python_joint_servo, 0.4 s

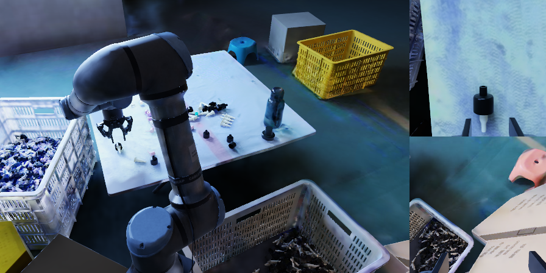R joints -71 -53 -113 -77 82 15, 374 -363 420, 48 1 -88, 1 -100 0, 88. L joints -29 -111 -106 -53 90 14, 391 737 62, 0 0 -100, 73 -68 0, 44. Camera -369 -29 901, 70 34 -63, 44 -90 0
right.servo_j([-1.247, -0.932, -1.964, -1.342, 1.426, 0.270])
right.gripper.move(0.088)
left.servo_j([-0.503, -1.941, -1.851, -0.919, 1.571, 0.239])
left.gripper.move(0.044)

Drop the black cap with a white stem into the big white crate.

left.servo_j([-0.493, -1.947, -1.845, -0.919, 1.571, 0.260])
left.gripper.move(0.045)
